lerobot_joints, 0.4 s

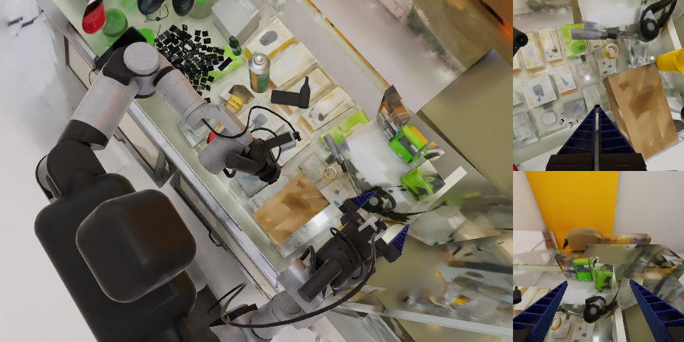R joints -25 -14 -10 -130 -16 71 -88, 538 -227 286, 96 13 -24, 13 -99 1, 103. L joints -73 50 -69 -115 53 69 12, 411 29 96, 43 -26 -87, -20 -96 19, 7. Camera 213 -160 1379, 11 16 -98, 83 -56 0
{"right_j1.pos": -24.9, "right_j2.pos": -13.9, "right_j3.pos": -9.7, "right_j4.pos": -130.4, "right_j5.pos": -16.1, "right_j6.pos": 71.3, "right_j7.pos": -88.2, "right_grip.pos": 100, "left_j1.pos": -73.3, "left_j2.pos": 50.0, "left_j3.pos": -68.8, "left_j4.pos": -115.0, "left_j5.pos": 52.7, "left_j6.pos": 69.5, "left_j7.pos": 12.2, "left_grip.pos": 7}

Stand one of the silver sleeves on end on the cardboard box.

{"right_j1.pos": -24.9, "right_j2.pos": -13.9, "right_j3.pos": -9.7, "right_j4.pos": -130.4, "right_j5.pos": -16.1, "right_j6.pos": 71.3, "right_j7.pos": -88.2, "right_grip.pos": 100, "left_j1.pos": -71.3, "left_j2.pos": 48.6, "left_j3.pos": -69.1, "left_j4.pos": -115.6, "left_j5.pos": 45.5, "left_j6.pos": 65.5, "left_j7.pos": 13.2, "left_grip.pos": 0}
